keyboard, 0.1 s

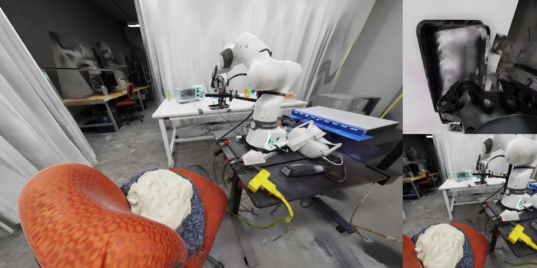R 210 356 1277, 0 100 0, 30 0 -95, 52. Camera 373, -2 47 88, 100 5 0

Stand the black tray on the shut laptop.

-
